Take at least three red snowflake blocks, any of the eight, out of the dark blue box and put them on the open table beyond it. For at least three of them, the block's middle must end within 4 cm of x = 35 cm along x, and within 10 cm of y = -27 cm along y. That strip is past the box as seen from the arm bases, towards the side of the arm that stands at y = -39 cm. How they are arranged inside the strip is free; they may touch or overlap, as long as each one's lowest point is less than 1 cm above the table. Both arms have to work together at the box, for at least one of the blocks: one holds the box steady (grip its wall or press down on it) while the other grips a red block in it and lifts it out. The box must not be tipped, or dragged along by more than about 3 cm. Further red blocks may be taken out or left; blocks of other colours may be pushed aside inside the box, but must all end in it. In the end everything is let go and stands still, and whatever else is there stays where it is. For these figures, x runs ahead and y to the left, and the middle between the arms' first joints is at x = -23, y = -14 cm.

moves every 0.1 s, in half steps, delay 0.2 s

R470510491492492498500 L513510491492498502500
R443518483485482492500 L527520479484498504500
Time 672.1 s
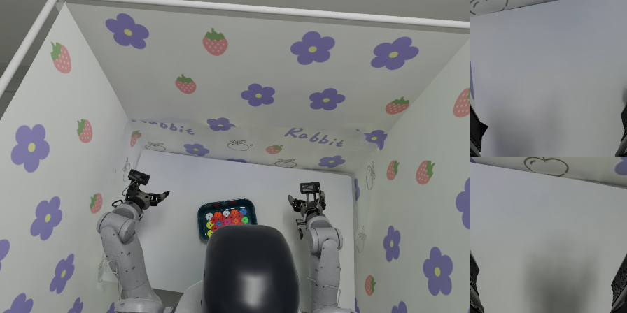C563 R570785353494555583600500507121e572782228 L423779356528556578594501466120e430778242

R419520480479474491479 L546524471478500505480
R412522474476472490479 L548530467474498507480e481498490
R405522476478472489469 L556528468474498507469e471496493
R405524476477472487479 L553534463472500511478
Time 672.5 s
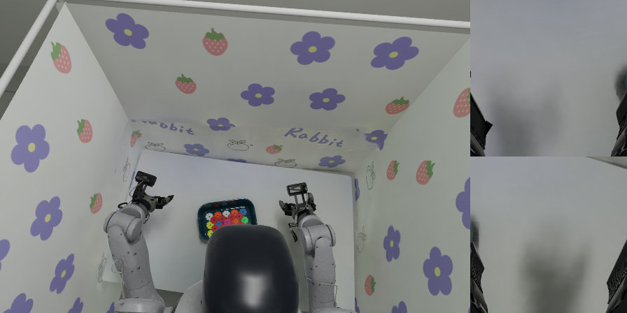C563 R557790348487566574598497520108e573782231 L428784352524567570595499468108e430778242

R405524476476470488470e507496555 L554534465473500510469
R405522476476470490479e548484574 L553530467474500507479e393470512
R411526477476470488470 L548532467473500510470e342442527
R418530478476470485479 L538540464474502514479
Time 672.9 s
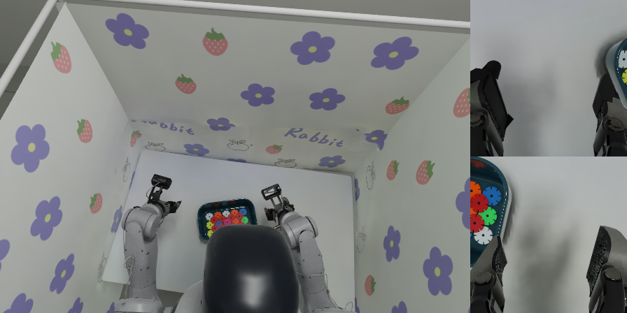C563 R537796342478580556591496541071e575781242 L439791345519581555596497472069e424776243

R439534483480472479484 L536542470474502511486
R432532482480472484493e524436609 L532538474476502510495e425434567
R443528487484478486500 L521530480481502510500e449444561
R454522495488482490500 L517526484484500508500
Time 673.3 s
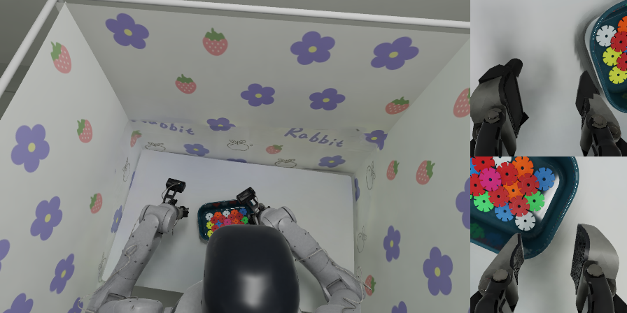C563 R518803336475590535581500559043e590770263 L448798338514591539596497474043e400765251

R470512495493490495500 L510516493491500505500
R490502498e500488516 L500506500
L496502500
L497502499
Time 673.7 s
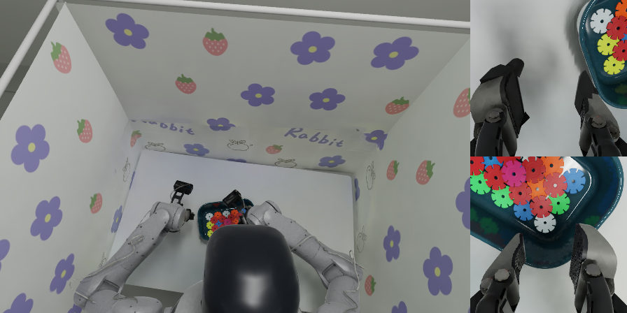C563 R510807334477594526574500567041e588765274 L452802336510594531596498473041e394758260

L497502499
L497502499
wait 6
R493512499496494497500 L518516491505480493500
R485526497492490493500 L535528481513462486500
R480540497490486490500 L551536468514460484500e519530454
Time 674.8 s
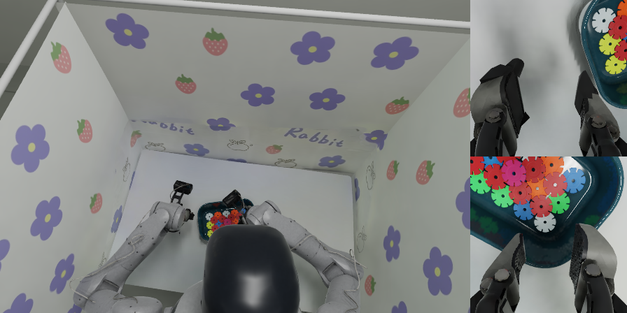C563 R510807334478594525574500568041e588764275 L452802336509594532597498477041e395758259

R482548496488482486500e479474541 L552538466514458484500e532536449
R488554495485482485500e481468544 L545550474510472488500
R498554505489480483500 L544562477503484489500
R500552504492488489500 L523560488500490496494
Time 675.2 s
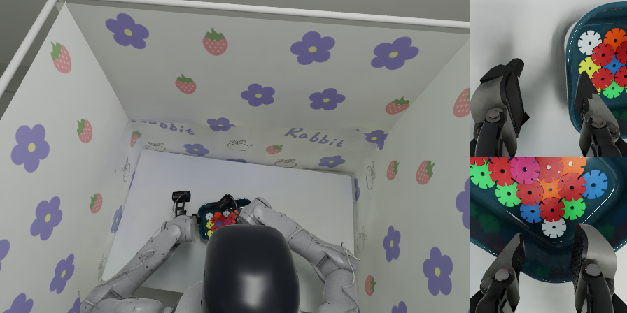C563 R507816332482597515566501575041e583762280 L459810333507589545599489507041e400764250

R498548501495496496500 L516554492499498498494e554532457
R499540498e499484514 L507530496500500500488e549528460
R500538496e504480516 L502512492496496497488
R507526505 L500500500499498498488
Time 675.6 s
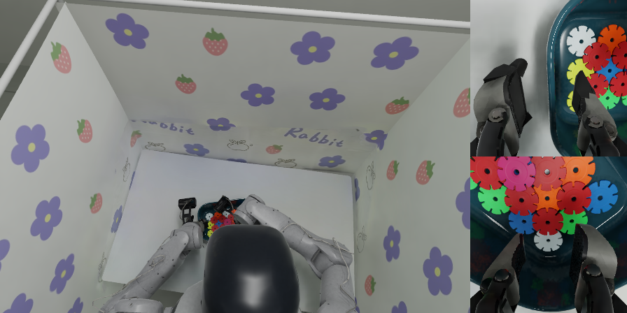C563 R506826333487599509560501580041e580760284 L464820331507588547599487511034e408771243

R505520502 L501500502500500500488
R500512500 L500500500500500500488e521510484
R499506498e499492507 L501498502502500499489e521510484
Re499492507 L502500499501498497491
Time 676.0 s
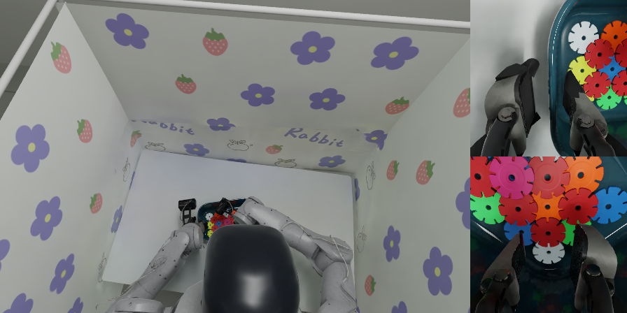C563 R507831333488599509560500580041e580758285 L464821331507588546598487512017e411772241

R504500503 L500498500500498500493
L500498500500498500495
L503498501500500500495
L503498501501500497495
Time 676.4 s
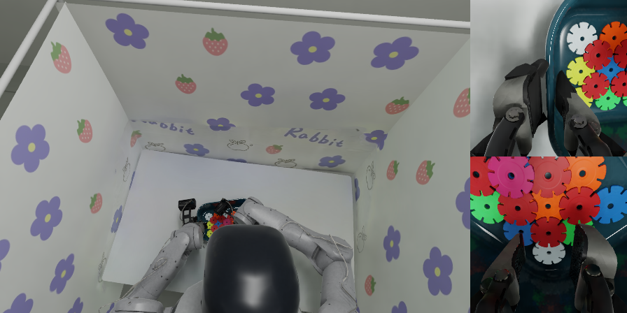C563 R506831333487599508560501580041e580757286 L464821331506588546598487512006e413773239

L503498501501500497495
L500498500500500500504
hold
hold
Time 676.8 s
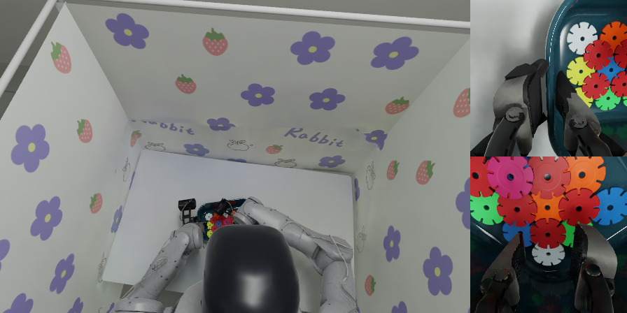C563 R506831333488599509560501580041e580757286 L464821330507588546598486512005e413773239

hold
R499506498
R499512498501500497500
R497516495
R495510496e498486513
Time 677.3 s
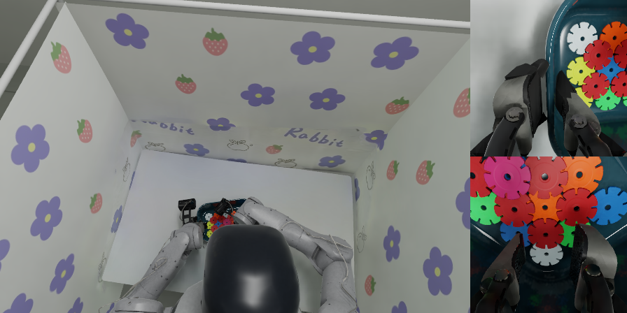C563 R507832333488599509560500580041e580757286 L464821330507589546598486512005e413773239

R498506496e501482515
R503502505
R502504504
R500506500
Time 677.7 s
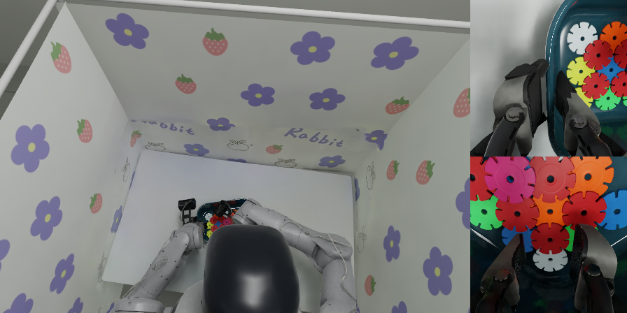C563 R506834332489599509560500580041e580755288 L464821330507589546598486512005e413773239

R497506499
R500500500
hold
hold
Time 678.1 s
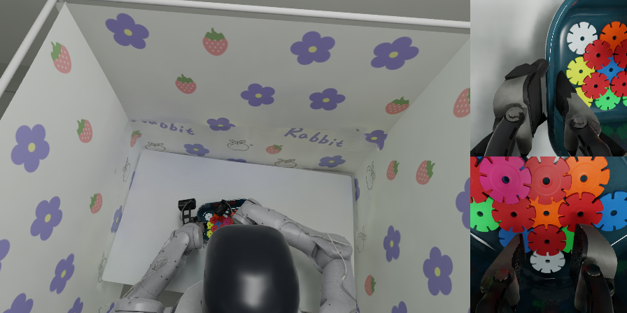C563 R506834333489599509560499580041e580755288 L464821330507589546598486512005e413773239

hold
R500502500500500500495
R500502500500500500495
R500502500500500500494
R500502500500500500494
R500502500500500500494
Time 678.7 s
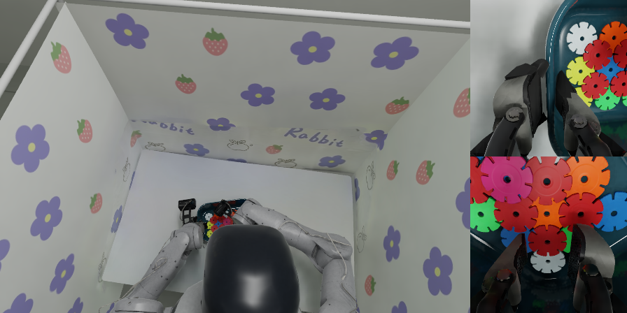C563 R506834333489599509560499580037e580755288 L464821330507589546598486512005e413773239

R500502500500500500494
R502502499500500500494
R502502499500500500494
R502502499500500500495
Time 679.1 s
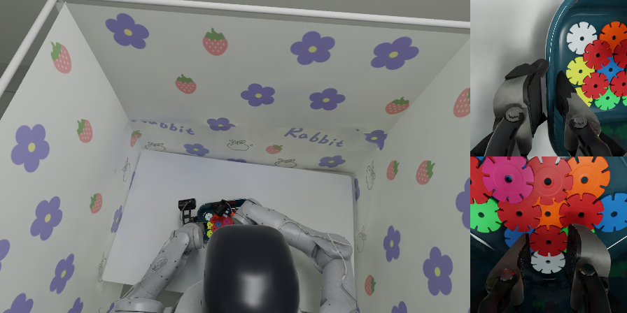C563 R506834333488599509560499580030e580755288 L464821330507589546598486512005e413773239

R502502499500500500495
R502488499500500500507
R501472497
R498440501e514464522
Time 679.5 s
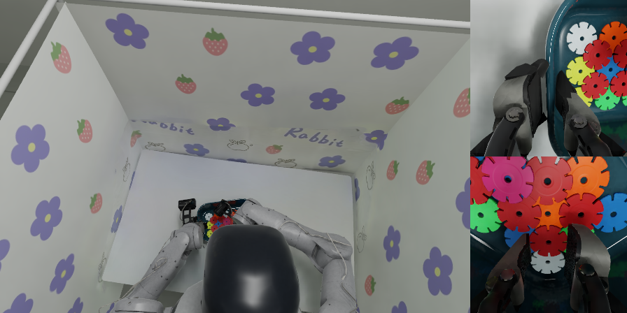C563 R506834333488599509560499580030e580754288 L464821330507589546598486512005e413773239

R496416505e516452530
R505406518
R508406519
R504440516
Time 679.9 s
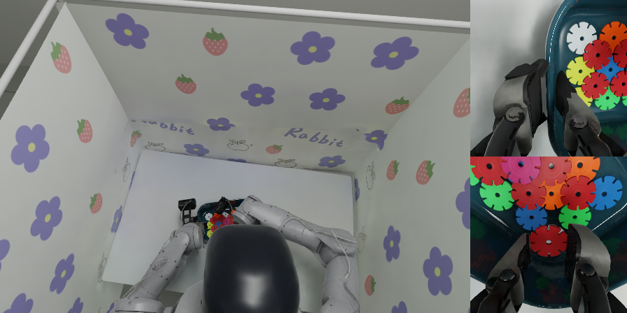C563 R507822332489599508560500580030e583749291 L464821330507589546598486512005e413773239

R500476509e504478512
Re501486506
R499496503
hold
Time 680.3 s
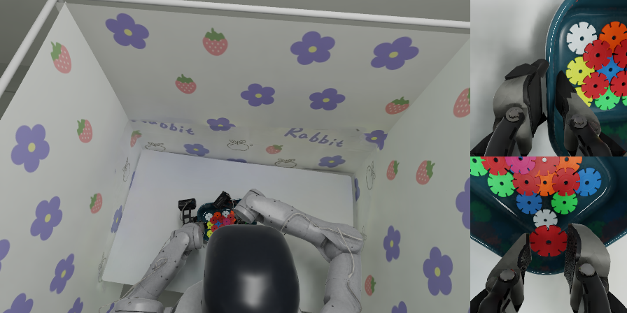C563 R507813334488599509560500580030e585744293 L464821330507589546598486512005e413773239

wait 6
R514486531504504503500
R527474560506508506500
R545480594509514509500
R551492609511516512500e520476503
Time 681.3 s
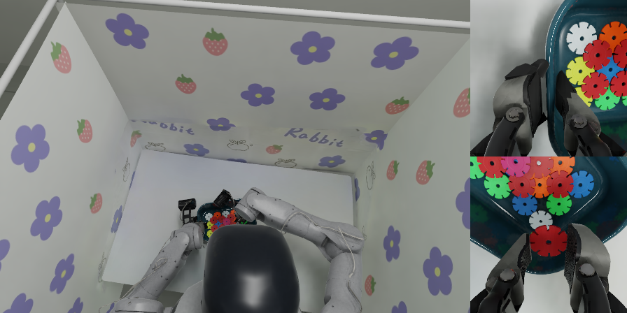C563 R508811338487599511561499580030e586742294 L464821330507589546598486512005e413773239

R556512610511518512500e513484502
R561524610512516510500
R552554593509516509500
R542578579508516511500
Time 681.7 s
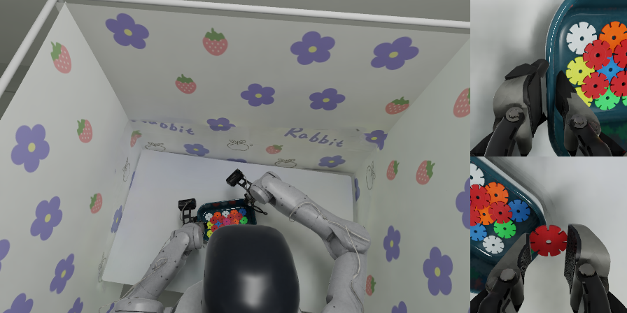C563 R517810360480596521568499573030e588740294 L464821330507589546598486512005e413773239

R530586552504512507500
R524582537502508504500
R509566518
R506556503
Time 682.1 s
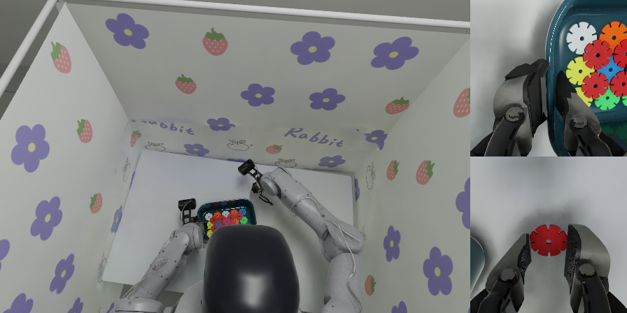C563 R525824375476592529575499566030e584744294 L464821330507589546598486512005e413773239

R502536499497500499514
R501522497497500499511
R501510497498500501506
R500506496
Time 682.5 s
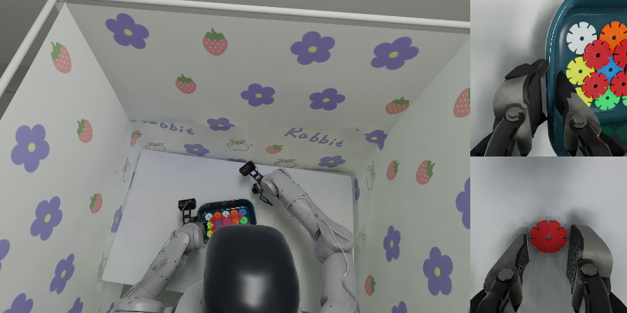C563 R526833377475592529575499566037e579746294 L464821330507589546598486512005e413773239

R501504497
R501504497
R501504497
R501502497
R501504497
Re499510494
hold
R498502496
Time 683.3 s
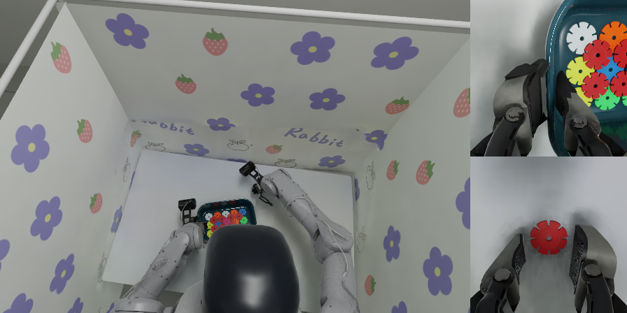C563 R526834377475593529575499566040e578747294 L464821330507589546598486512005e413773239

hold
hold
R499476494
R496452493499498498500
R486426482497494495500
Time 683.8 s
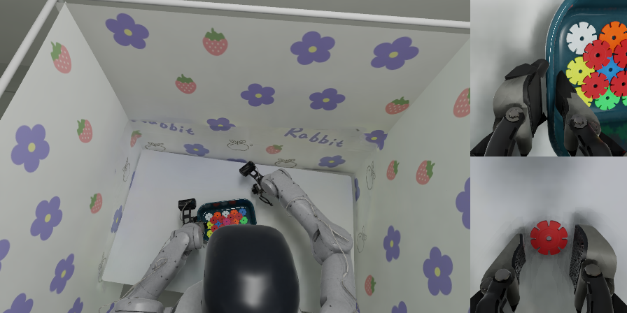C563 R526833377475593528575500566040e579747294 L464821330507589546598486512005e413773239

R479412468494492492500
R462412450494488492500
R455422438493486490500
R445448423493486490500
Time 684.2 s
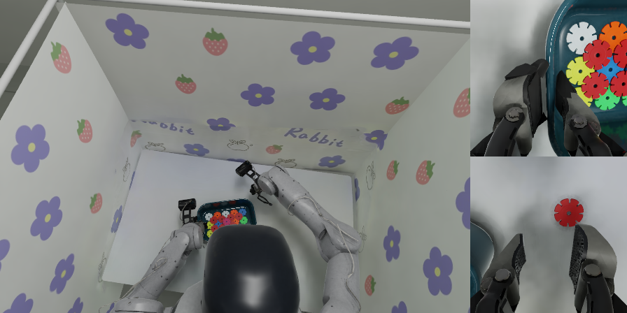C563 R523820370479595523572500569040e583744294 L464821330507589546598486512005e413773239

R442468416493486490500
R439494406490486490500
R437506407491486491500
R455546433494488492500
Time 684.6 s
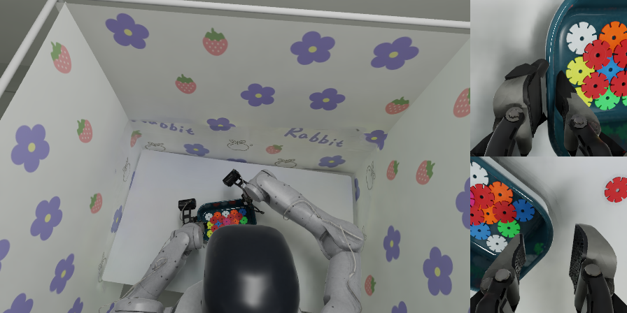C563 R512811354485598515566499575040e583741295 L464821330507589546598486512005e413773239

R475580461494490494500
R492588481495496496500e476516497
R497576490e481512499
R504554498
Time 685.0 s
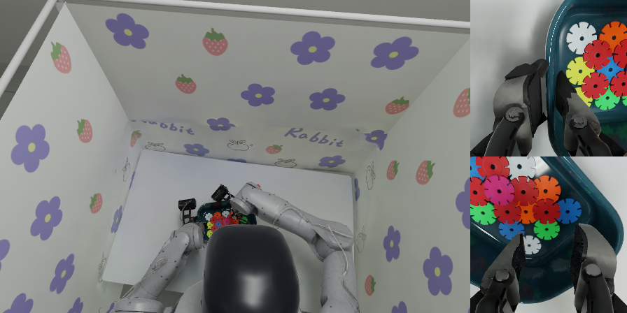C563 R504821342488599509560500580040e578745295 L464821330507589546598486512005e413773239

R504542498
R501524497
R501510497
hold
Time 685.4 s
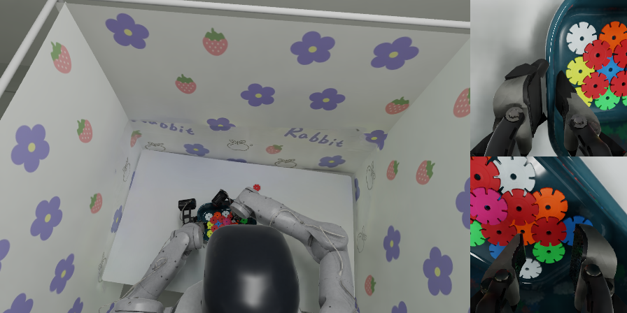C563 R505831342489599509560499580040e575747295 L464821330507589546598486512005e413773239

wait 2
R498506501
R498512501500498500500
R500512500
R502508499
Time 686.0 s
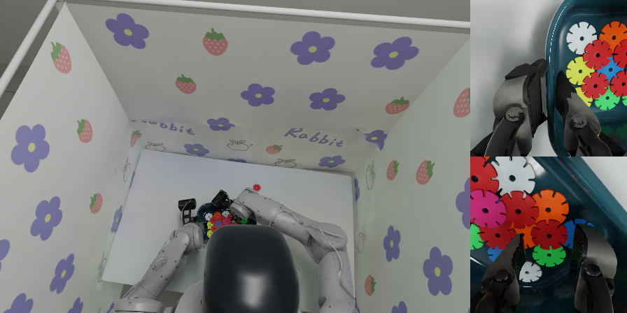C563 R504832342489599509560499580040e575747294 L464821330507589546598486512005e413773239

R500506500
R500508500
R500508500
R502508499
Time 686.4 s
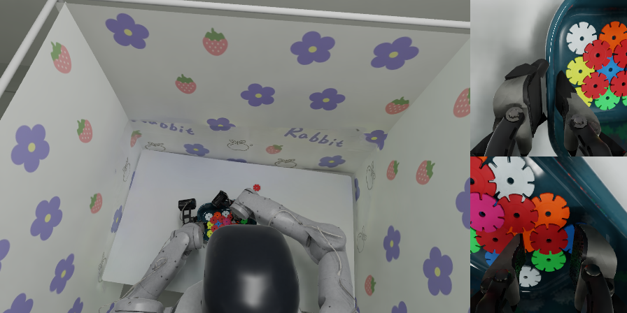C563 R504834342489599509559499580040e574748294 L464821330507589546598486512005e413773239

R500500500
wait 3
R500502500500500500495
R500502500500500500495
R502502499500500500494
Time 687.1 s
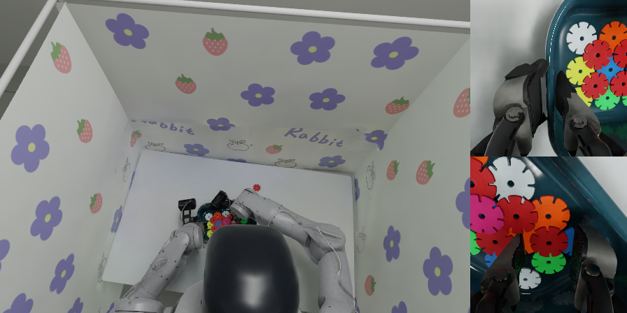C563 R504834342489599509559500581040e574748294 L464821330507589546598486512005e413773239

R502502499500500500494
R500502500500500500494
R500502500500500500494
R500502500500500500494
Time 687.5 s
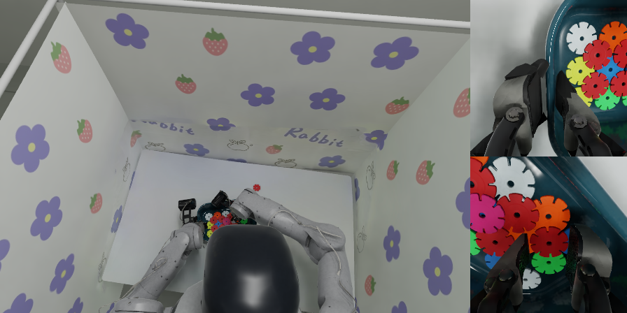C563 R504834342489599509559500581032e574748294 L464821330507589546598486512005e413773239

R500502500500500500494
R500502500500500500495
R502502499500500500507
R502486499
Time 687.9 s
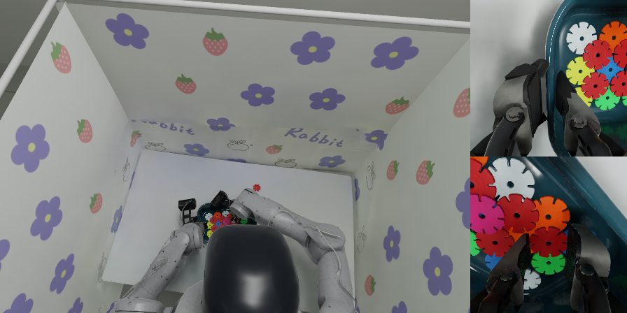C563 R504834342489599509559499580030e574748294 L464821330507589546598486512006e413773239

R502472499
R499440503
R498416505
R503404514
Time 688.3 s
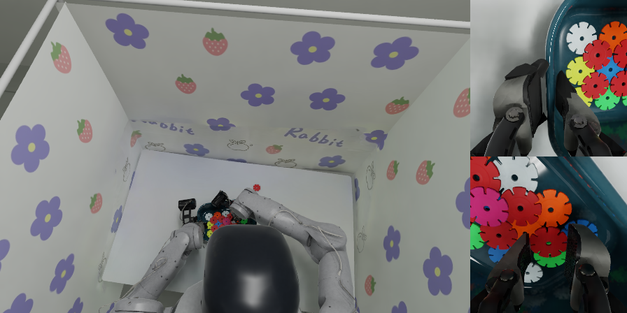C563 R504831341489599508559500581030e575747295 L464821330507589546598486512006e413773239

R510404519
R508440516e516460514
R503478510e509476509
R505498504
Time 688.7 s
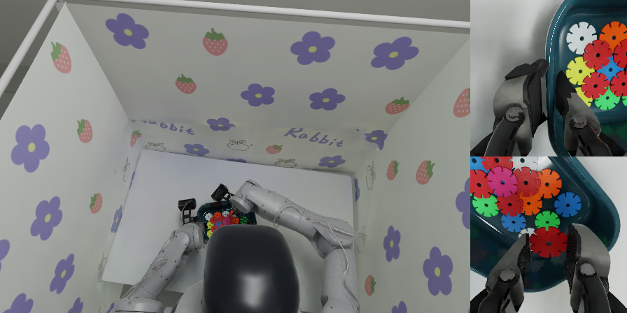C563 R505814343489599508559500581030e579740297 L464821330507589546598486512006e413773239

hold
R499496503
R501496502
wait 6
R519488524505504504500 L500500500500500500532
R541476546506508508500 L500500500500500500532
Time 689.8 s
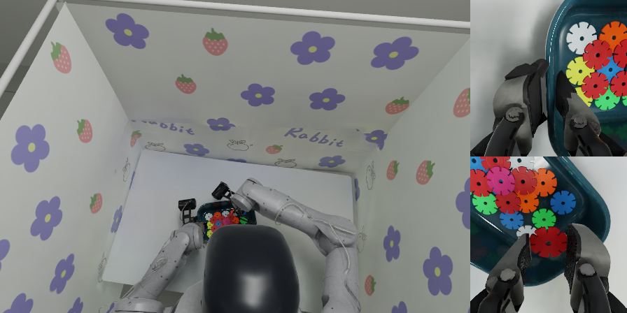C563 R506813344489599509559499580030e580738298 L464821330507589546598486512006e413773239

R566484569510514510500 L500500500500500500522
R578496583511516512500 L500500500500500500505e522508486
R586522581510518510500e539500484 L498482501e520508487
R582542578510518510500 L495464496
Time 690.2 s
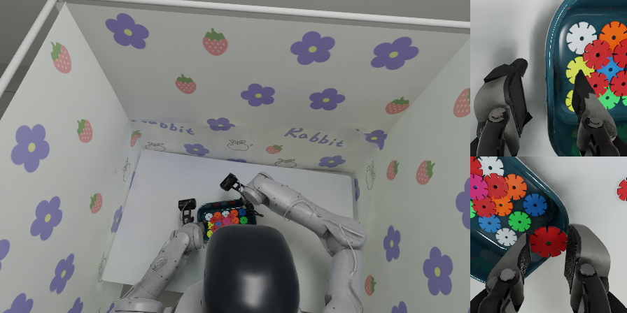C563 R514809354483597515564499577030e586737296 L464821331507588546598486512036e413773239

R575566564507516510500 L490436503
R569578556507516510500 L483420507
R552576543506512508500 L463422524e484492522
R542572532502508504500 L445432536e481490524
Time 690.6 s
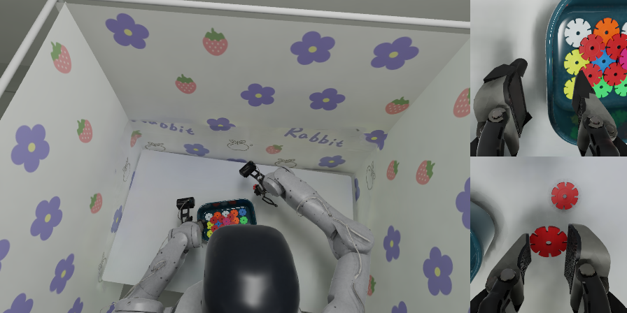C563 R529818370476594526572499569030e590739294 L463813329507589545598486512036e414773240

R520558516 L434446542
R509550504 L432454543
R499534498500500500514 L440464536
R500522496500500500510 L448474530
